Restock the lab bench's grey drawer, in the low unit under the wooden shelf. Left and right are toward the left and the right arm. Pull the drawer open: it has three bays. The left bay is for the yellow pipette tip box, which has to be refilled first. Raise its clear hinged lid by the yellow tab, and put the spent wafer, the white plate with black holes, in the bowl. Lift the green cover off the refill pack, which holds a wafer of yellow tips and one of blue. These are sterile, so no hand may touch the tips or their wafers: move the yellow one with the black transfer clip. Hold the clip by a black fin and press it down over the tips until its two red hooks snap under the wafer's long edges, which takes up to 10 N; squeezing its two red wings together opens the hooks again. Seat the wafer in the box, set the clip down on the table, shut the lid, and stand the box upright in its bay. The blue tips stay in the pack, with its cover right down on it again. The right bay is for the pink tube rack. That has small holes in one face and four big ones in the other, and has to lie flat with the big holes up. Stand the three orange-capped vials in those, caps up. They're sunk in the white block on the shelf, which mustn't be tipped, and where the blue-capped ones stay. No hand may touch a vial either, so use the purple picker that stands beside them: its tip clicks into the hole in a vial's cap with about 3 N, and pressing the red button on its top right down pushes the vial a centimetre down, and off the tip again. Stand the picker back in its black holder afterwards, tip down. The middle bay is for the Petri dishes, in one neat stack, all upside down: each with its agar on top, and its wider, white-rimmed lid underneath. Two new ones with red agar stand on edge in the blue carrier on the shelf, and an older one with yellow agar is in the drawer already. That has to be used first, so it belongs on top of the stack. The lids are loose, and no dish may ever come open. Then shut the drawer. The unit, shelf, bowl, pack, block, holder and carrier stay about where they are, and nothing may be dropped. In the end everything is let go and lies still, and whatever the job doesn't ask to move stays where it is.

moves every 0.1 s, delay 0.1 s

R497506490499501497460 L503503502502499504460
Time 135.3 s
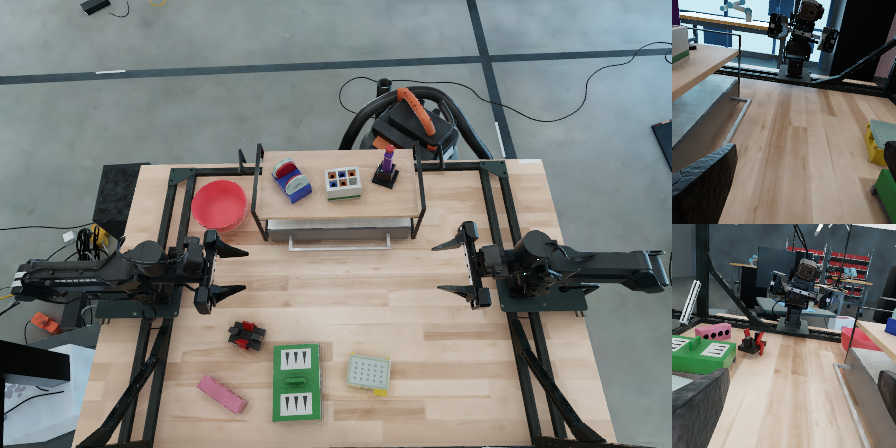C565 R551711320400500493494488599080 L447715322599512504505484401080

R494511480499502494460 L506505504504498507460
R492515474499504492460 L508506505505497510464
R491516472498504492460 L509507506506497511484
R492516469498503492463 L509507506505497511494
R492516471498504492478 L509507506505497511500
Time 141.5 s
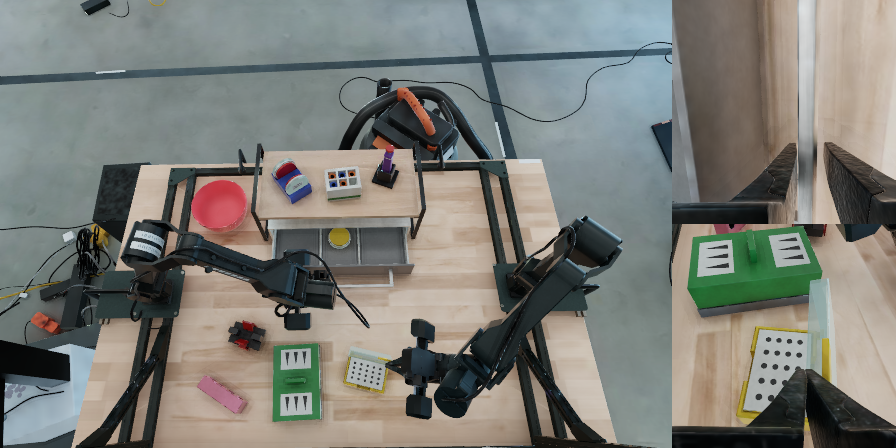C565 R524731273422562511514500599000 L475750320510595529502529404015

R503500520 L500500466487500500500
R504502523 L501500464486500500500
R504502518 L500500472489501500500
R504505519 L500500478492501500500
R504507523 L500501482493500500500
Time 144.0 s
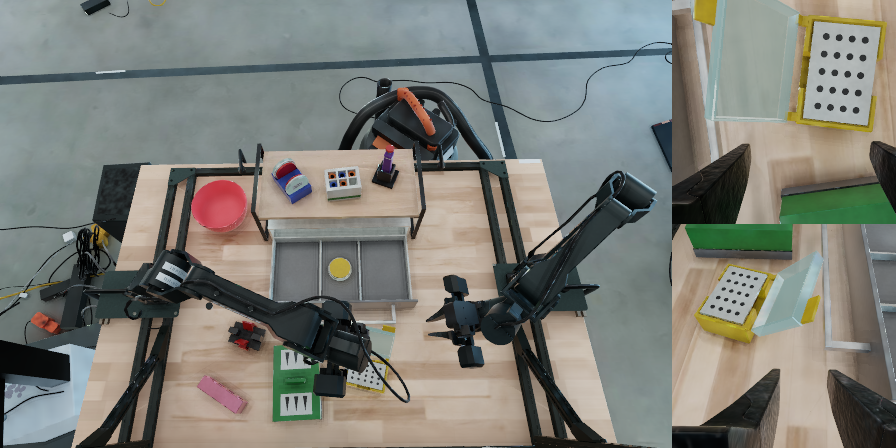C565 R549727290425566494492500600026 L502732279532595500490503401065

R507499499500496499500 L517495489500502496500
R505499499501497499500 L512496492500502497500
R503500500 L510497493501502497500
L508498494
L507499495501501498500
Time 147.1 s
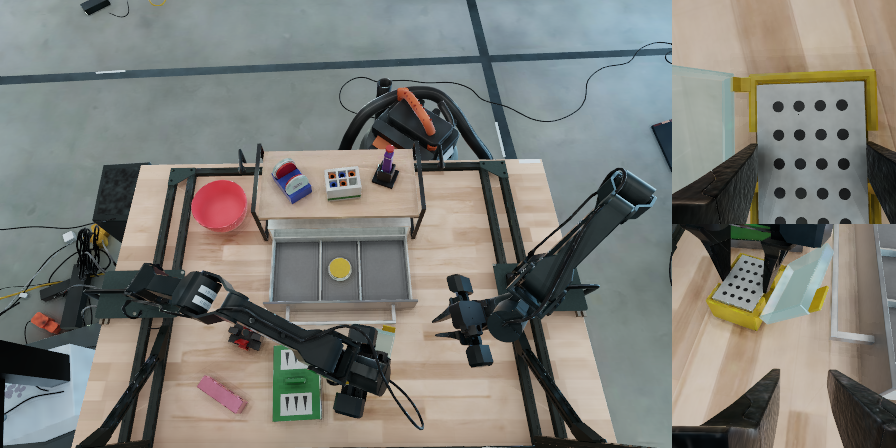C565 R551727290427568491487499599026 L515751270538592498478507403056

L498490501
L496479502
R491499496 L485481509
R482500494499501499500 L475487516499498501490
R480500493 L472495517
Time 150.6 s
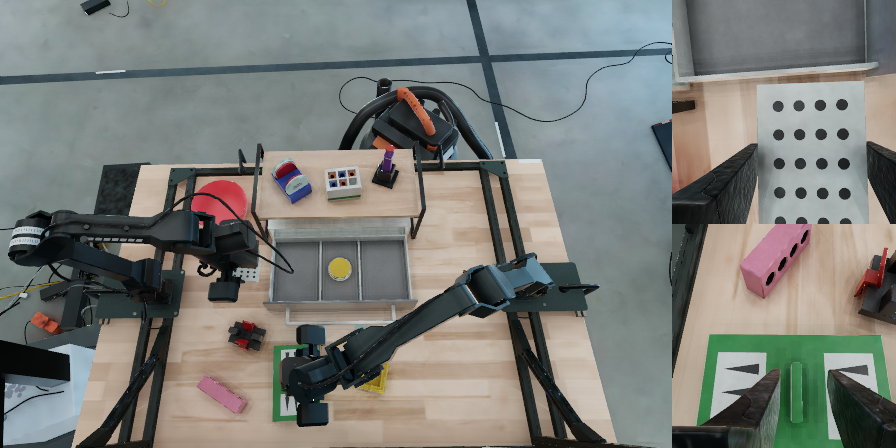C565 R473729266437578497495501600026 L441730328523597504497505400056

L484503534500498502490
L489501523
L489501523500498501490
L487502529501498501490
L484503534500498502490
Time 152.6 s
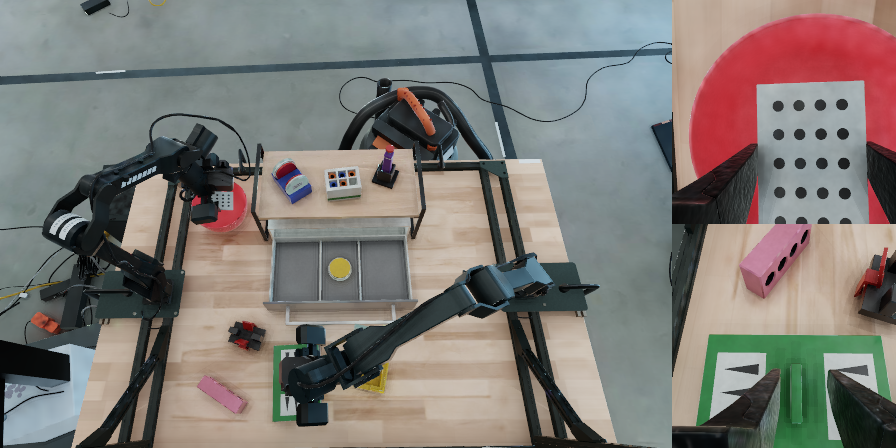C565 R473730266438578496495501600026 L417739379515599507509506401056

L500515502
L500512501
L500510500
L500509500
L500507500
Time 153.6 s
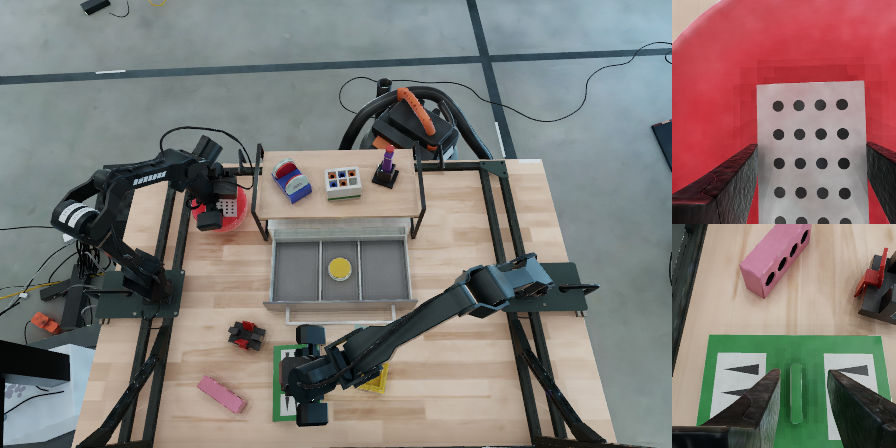C565 R473730266438578496495501600026 L417749380515599507509506401056

L500503500
hold
hold
hold
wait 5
R500509499500500499500 L501499500500500500514
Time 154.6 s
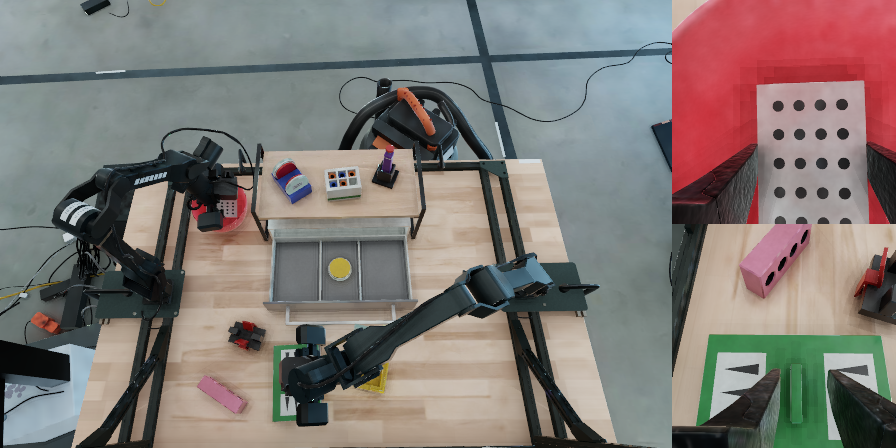C565 R473730266438578496495501600026 L417750380515599507509506401056

R500518499 L500499500500500500511
R500525500 L500500500500500500510
R500527500501500499500
R499524500
R500522500
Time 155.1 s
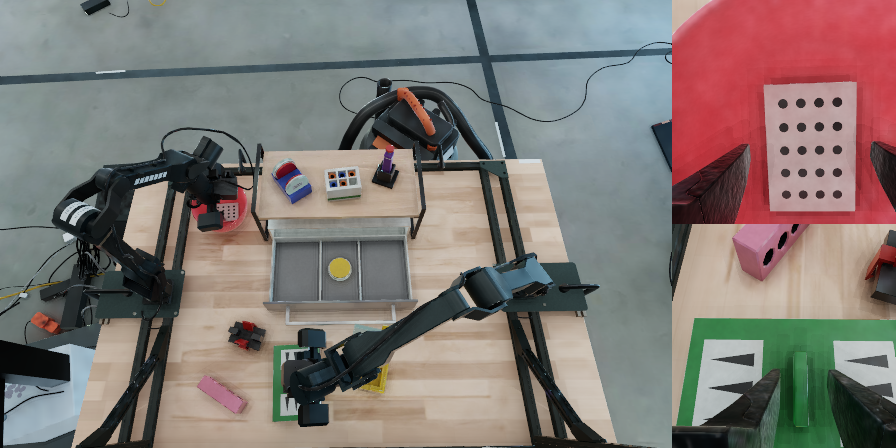C565 R473739265439579497495501600026 L417750380515599507509506401065

R500515501 L500488499
R500509500 L500475500
R499505500501500500474 L502468493500501499461
R500501500501499500474 L503468485500502498461
R500500500500500500486 L503472485500502498472
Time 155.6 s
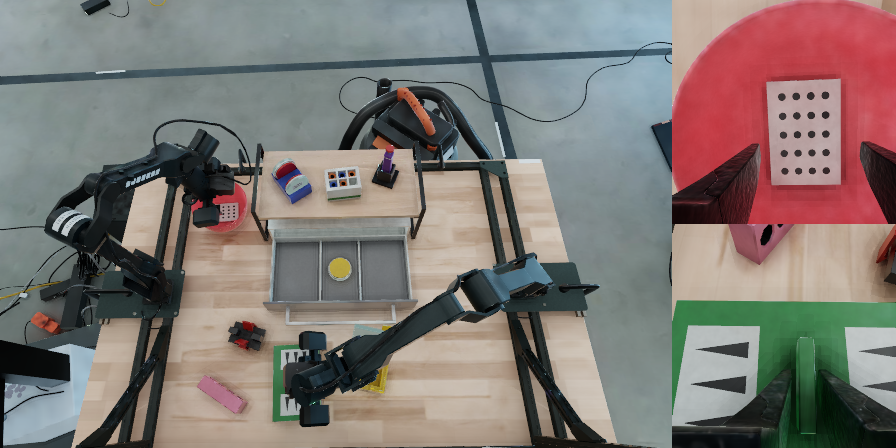C565 R473745265439579497495500600011 L418741378515599507508506400045

R500500501500500500493 L504485477499503497492
R500499500500500500492 L506496468499504496500
R500500499500500500492 L507501463498505496500
L505500476499503498500
L504500476499503498500
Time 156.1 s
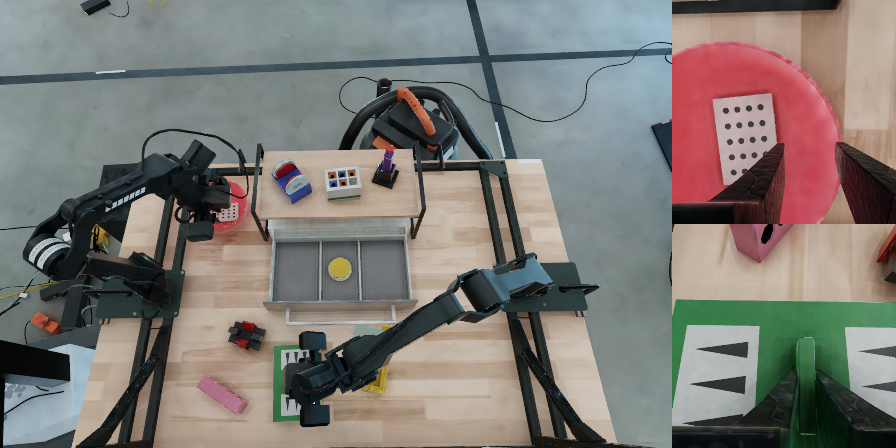C565 R473745265439579497495500600008 L420735363521598504501503400027

L506500470499503496500
L507501463498504496500
L504500476498503497500
L504500476499503497500
L506500470499504497500
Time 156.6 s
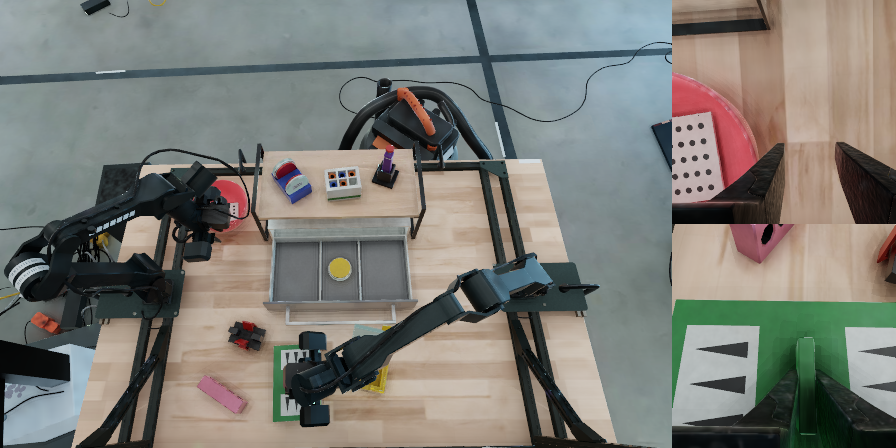C565 R473745265439579497495500600008 L422735351526597501497502400027

L507500463498505496500
L505499476499502497500
R500493500 L504501476499503498500
R500486500 L505500469499504497500
R500483500 L506500463498504496500
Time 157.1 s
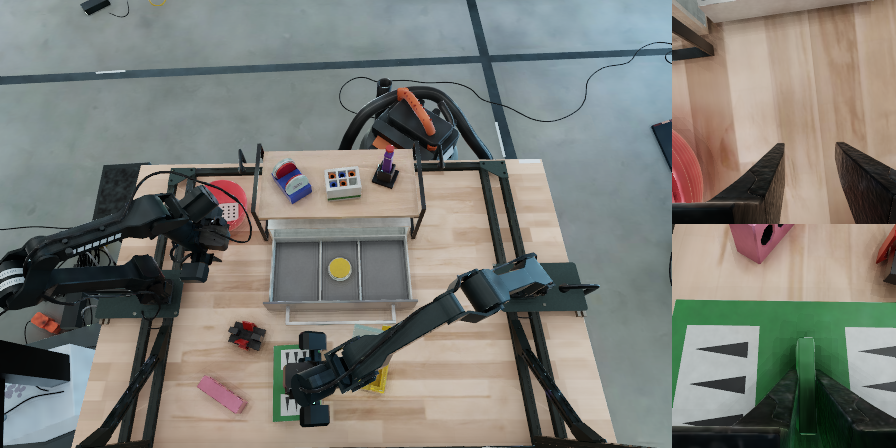C565 R473744265439579497495500600008 L425735337531595498490501401027

R500488501 L504500476499502497500
R501488501 L504500477499503497500
R501484502 L506499471499504497500
R501479502 L507500463498504496500
R501486501 L504500476499502497500
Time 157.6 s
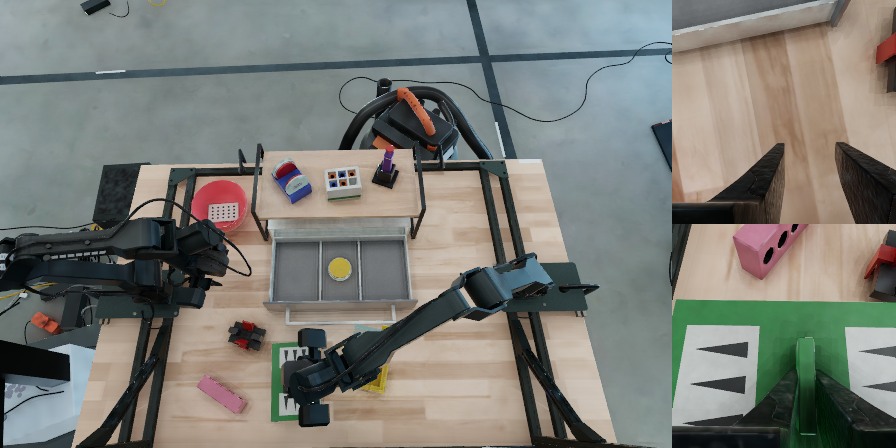C565 R473736266439579497495500600008 L427735321536593493483499401027

R506490510 L504500476499503497500
R512491518 L506499469499504497500
R514490524 L507499462499504496500
R509493516 L505499476499502497500
R511494518 L505502477499503497500
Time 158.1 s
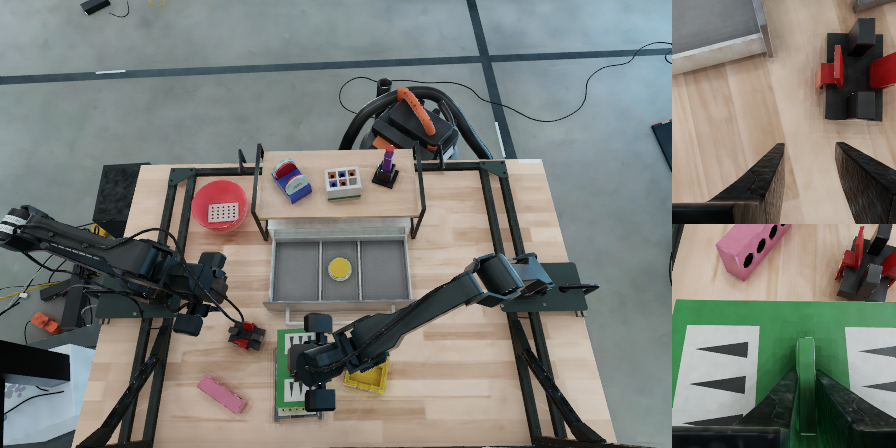C565 R477731273439579497496500600008 L430735307540591490478499402027

R516491525 L506505472499504497500
R518489531 L507506465499504496500
R510492519 L505504480
R511495518 L503508492
R515493524 L503514499
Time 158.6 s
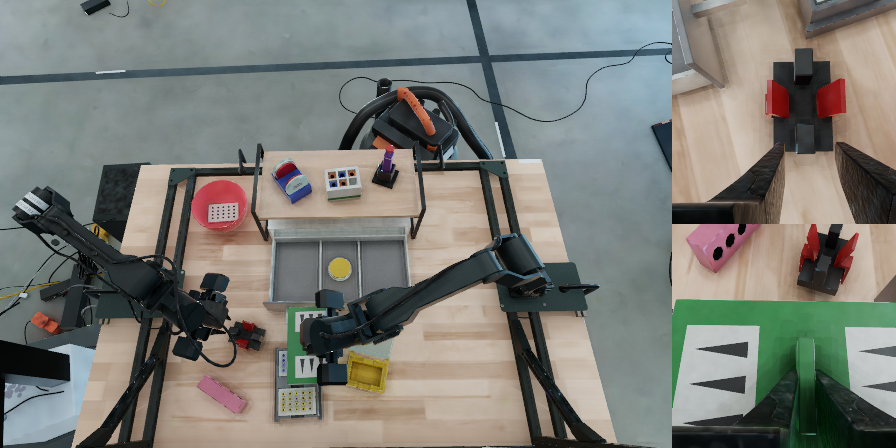C565 R484727284439579497496500600008 L433737296544589488474500404027

R519491532 L504518498
R511494519 L503511499
R512497518 L501504500
R515497525
R518495533
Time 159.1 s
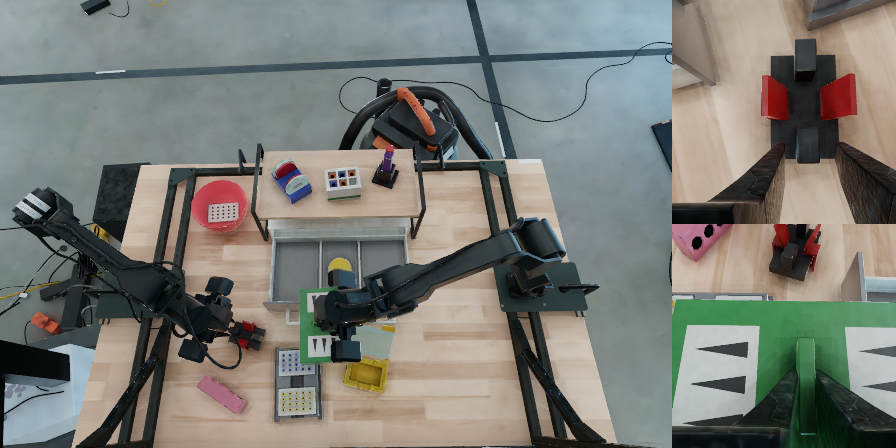C565 R491723295439579497496501600008 L433742295544589487473500404027

R511497520
R512499518501500500492
R516499525
R519500533
R511499520
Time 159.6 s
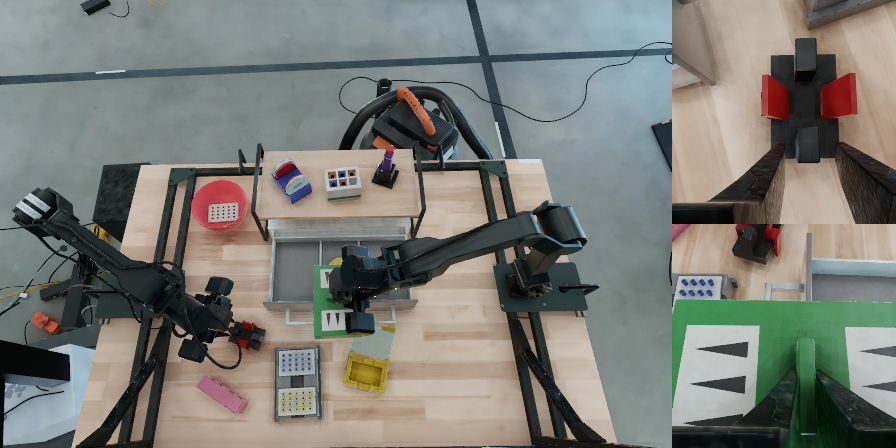C565 R498722309439579498496500600008 L433742295544589488473500404027

R511500517
R512500519
R513501522
R510501517
R508500512
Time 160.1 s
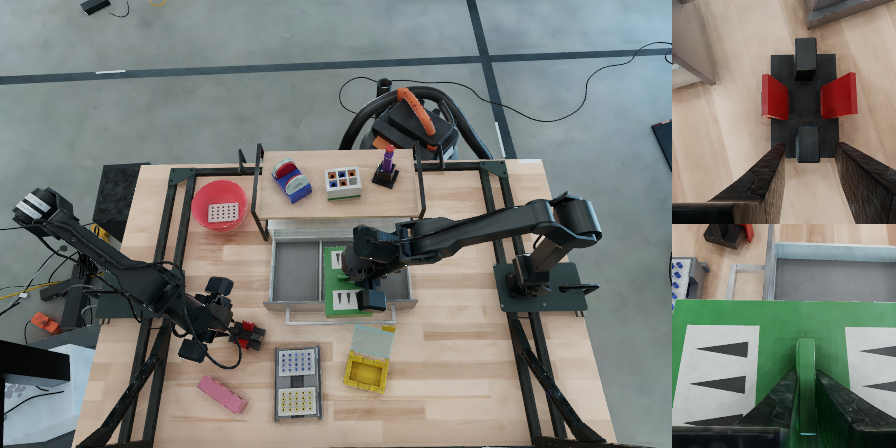C565 R504722319439579498496500600008 L433742295544589488473500404027

R506500510
R505500508
R505500507
R504500506
R503500505
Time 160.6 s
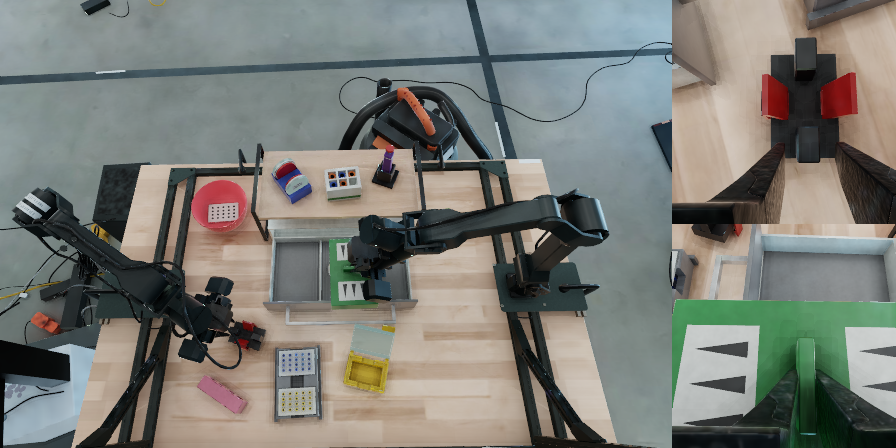C565 R507722323439579497496500600008 L433742295544589488473500404027

R502500504
R503500504
R503500504
R503500503
R501501502
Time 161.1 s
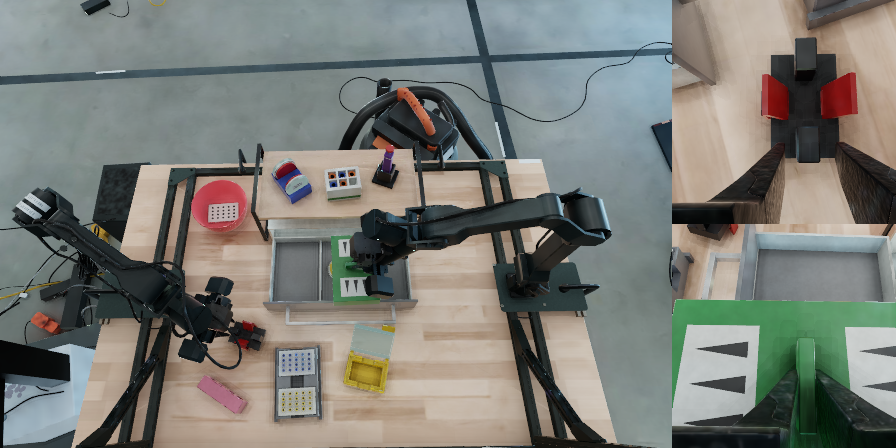C565 R508722326439579497496500600008 L433742295544589488473500404027

hold
hold
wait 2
L503507499
L505514497499501499500
L504518498
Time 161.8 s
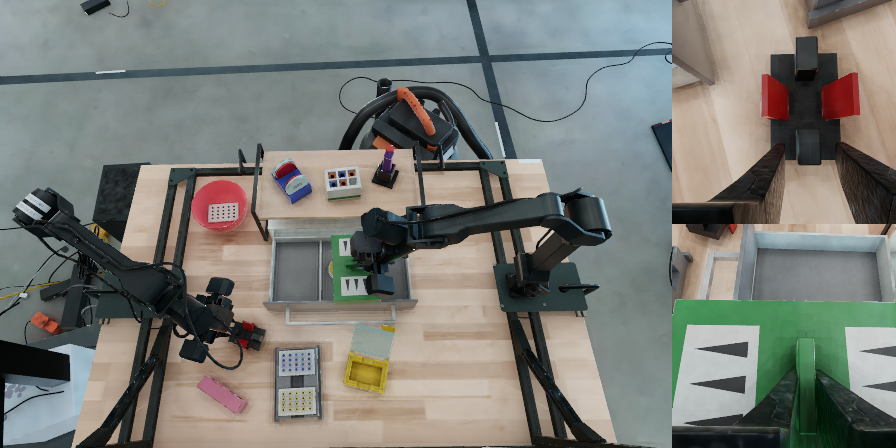C565 R508722326439579497496500600008 L434744295544589487473500404027

L502517499
L501513500
L501509500
L500504500501500500473
L500502501501500500473
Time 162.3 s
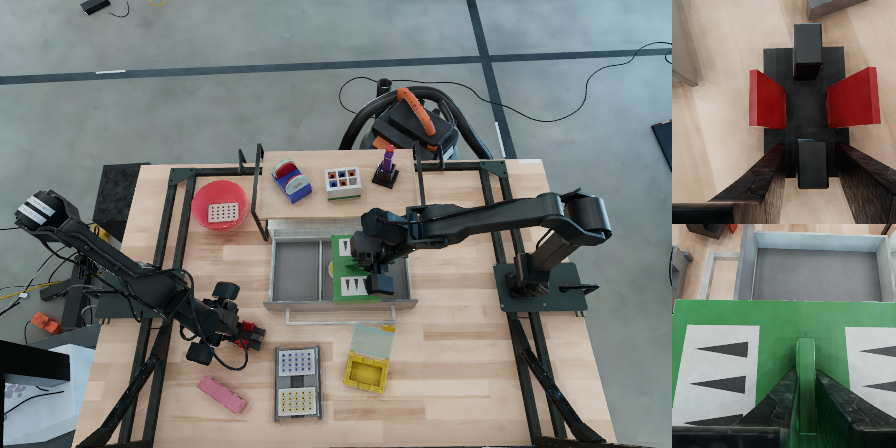C565 R508722326439579497496500600008 L435750294545588486472499404015

L500500501500500500485
L500500500500500500487
L499501500500500500487
L499501500500499500487
L500488500
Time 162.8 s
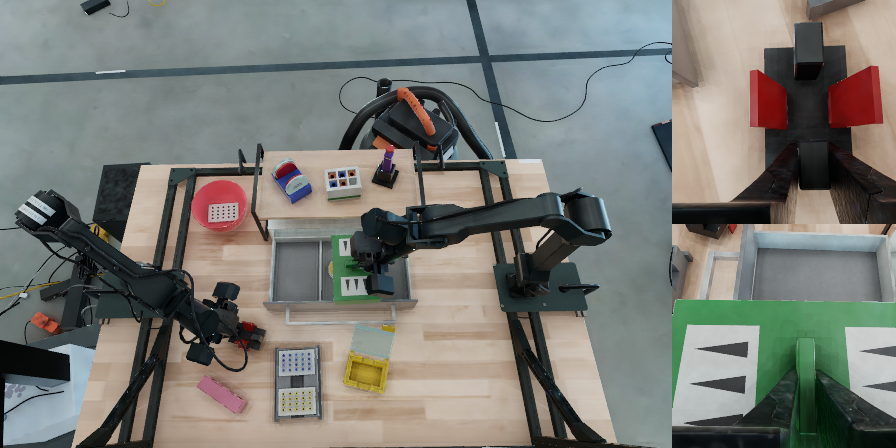C565 R508722326439579497496500600008 L435750294545588487472500404014

L501475498
L510473488500497500490
L518479479499495500490
L522481474499494499490
L514489483499496500490
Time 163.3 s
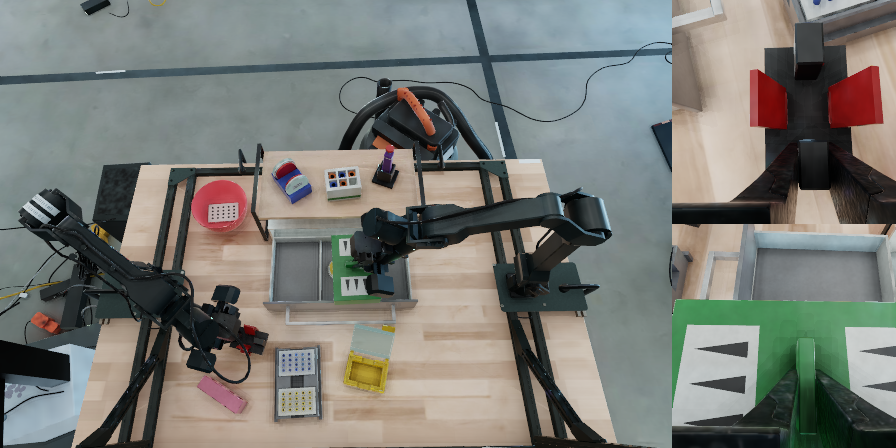C565 R508722326439579497496500600008 L440741289545589489477500403014

L514491482500496500490
L519490478500494500490
L523487472499493499490
L516491481499495499490
L516495481499496500490
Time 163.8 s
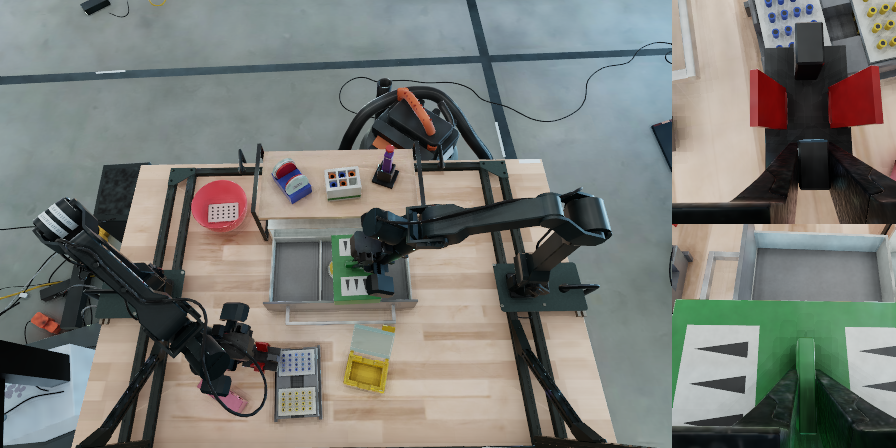C565 R508722326439579497496500600008 L448736278546589493486499401014

L520496476500495500490
L524495471499493500490
L516495480499495499490
L514499482500496500490
L516501479500495500490
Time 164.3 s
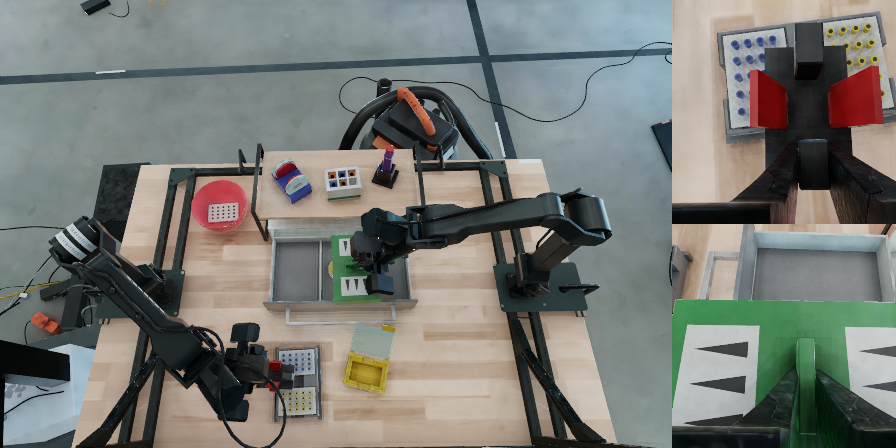C565 R508722326439579497496500600008 L457735268546589497494499400014

L517501479499495500490
L514500483499496499490
L510500487500497500490
L509500490
L507500491500498500490
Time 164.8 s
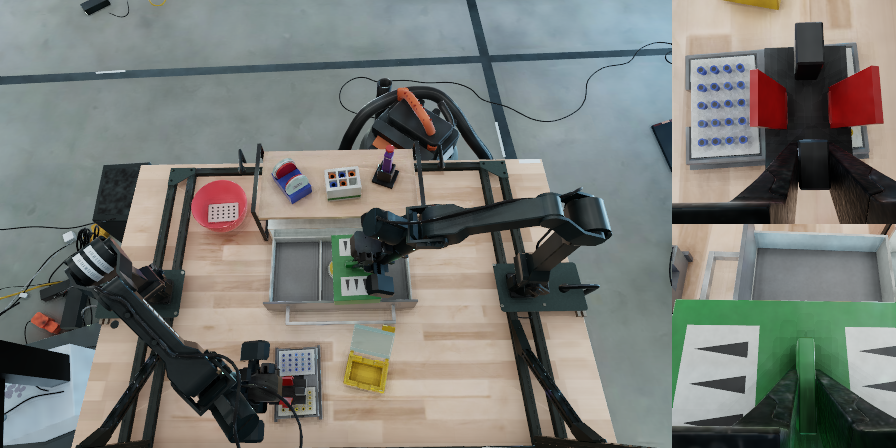C565 R508722326439579497496500600008 L464736260546589500501500400014

L506499492499498499490
L505499494
L504500495500498500490
L504500495
L503500495
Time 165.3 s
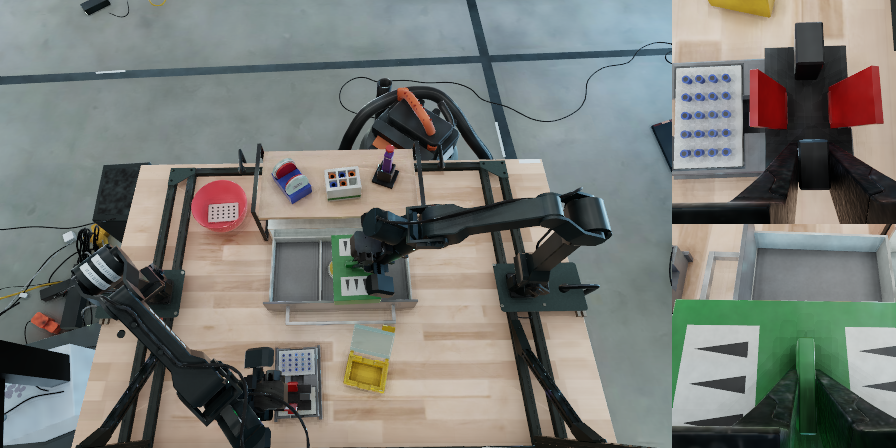C565 R508722326439579497496500600008 L466737257546589501503500400014

L504499495
L504499496499499499490
L502499498
hold
hold
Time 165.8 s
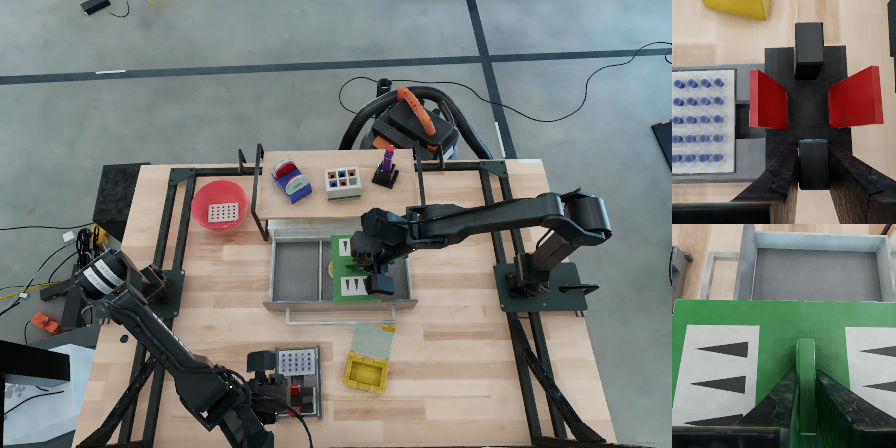C565 R508722326439579497496500600008 L468737255546589502504500400014

hold
L500505499
L500513499499499499490
L501515500
L500514500
L501512499
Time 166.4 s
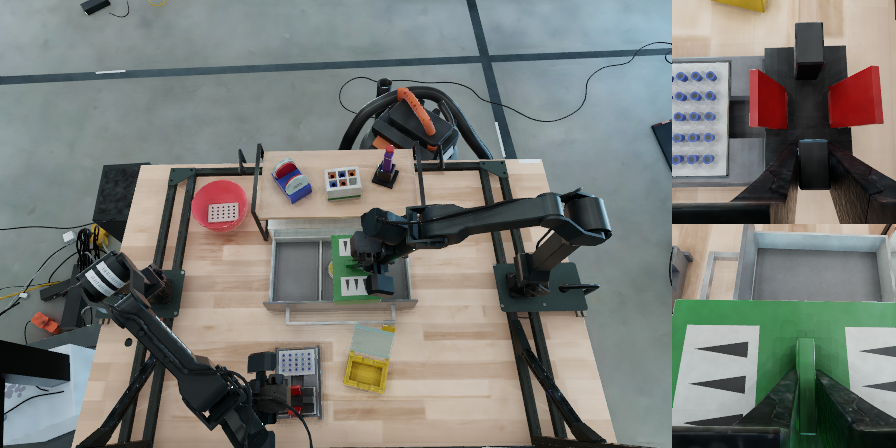C565 R508722326439579497496500600008 L468741255547588501505499400014

L501513499
L500509500
L499504501
L499494501
L499486501
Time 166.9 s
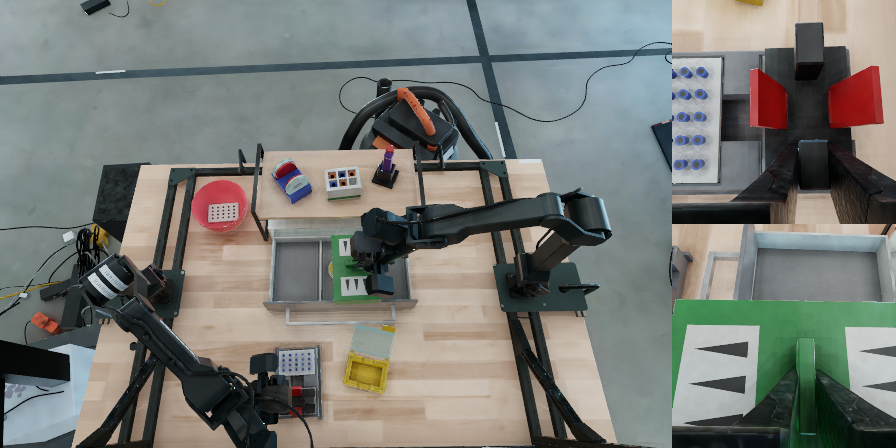C565 R508722326439579497496500600008 L468744255548588501505498400014

L499478500
L500474500
L500477500
L500479500
L500488500
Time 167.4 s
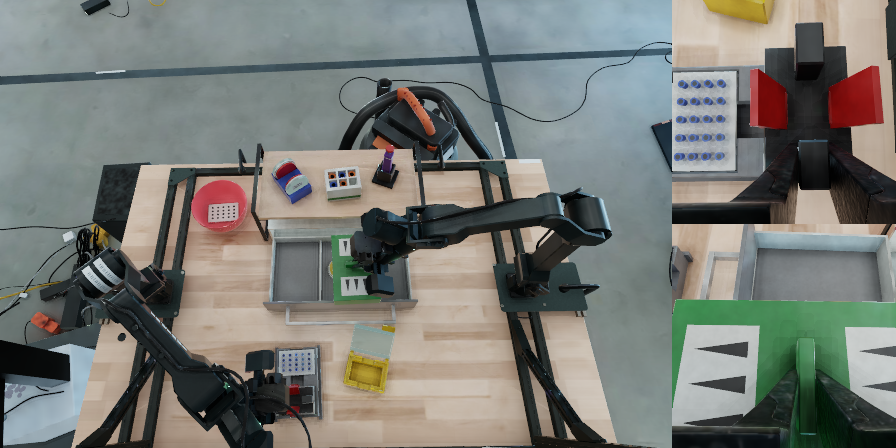C565 R508722326439579497496500600008 L468735255547588502505499400014

L500496500
hold
hold
L511499504500502500490
L522499509500505499490
L531499513501506499490
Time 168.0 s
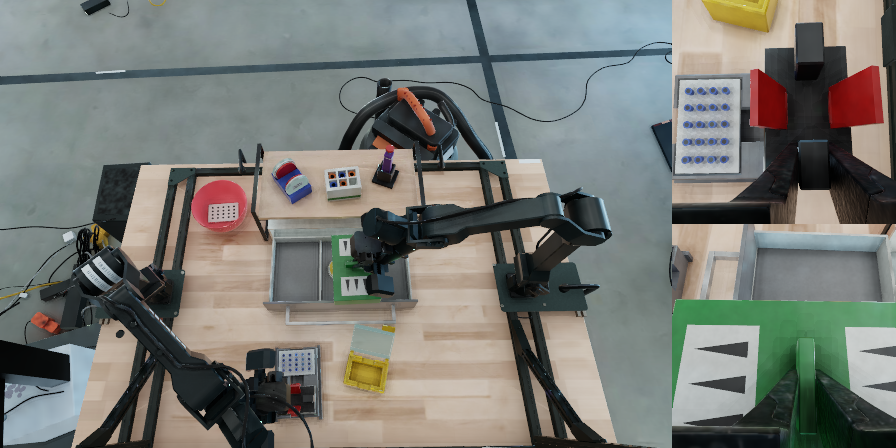C565 R508722326439579497496500600008 L470733256547588501504499400014

L533499514501507499490
L533499513501507500490
L533499513500507500490
L534500514500507499490
L534500515500507499490
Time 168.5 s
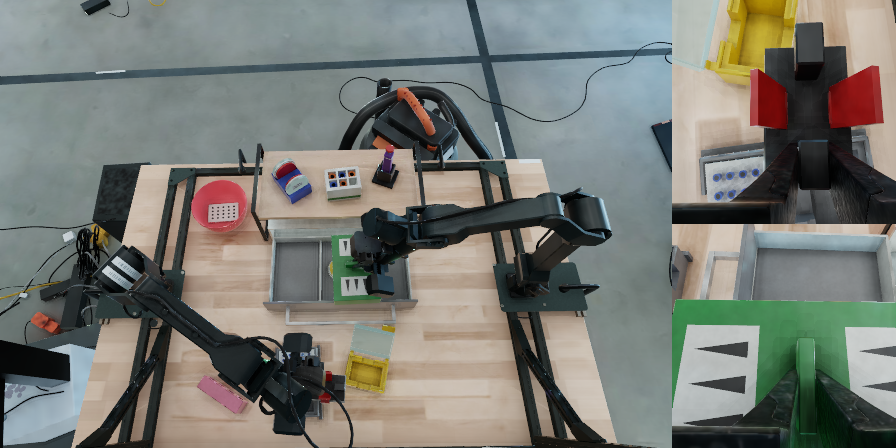C565 R508722326439579497496500600008 L486733263547588495492499400014

L522499509501504500490
L522499509501504500490
L527499510500506499490
L532498514500507499490
L527502511501506499490
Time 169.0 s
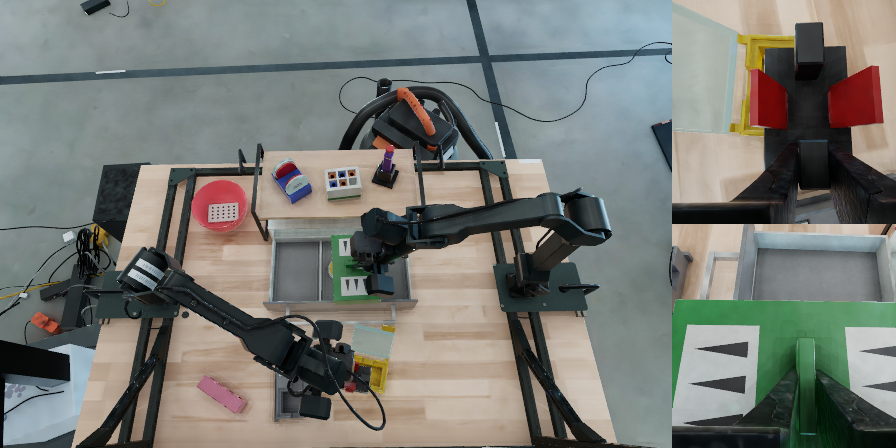C565 R508722326439579497496500600008 L500733269547588491483499401014

L522507507500505499490
L512506504
L505509502
L501513500
L501513500
